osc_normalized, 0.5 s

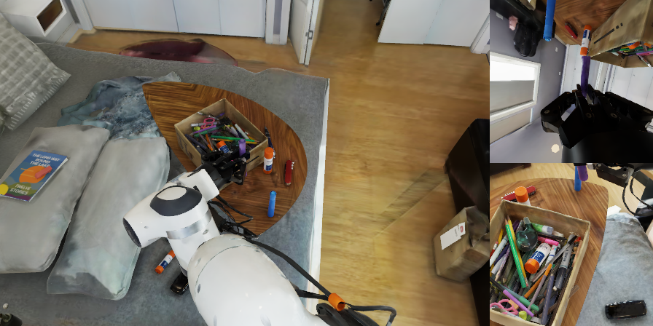R 552 27 217, 65 -73 -23, 71 68 -16, 18. Camera -9 102 949, 59 -9 -80, -14 -99 0

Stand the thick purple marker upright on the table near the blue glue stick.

[-0.120, -0.041, -0.376, -0.033, -0.221, -0.153, 0.99]
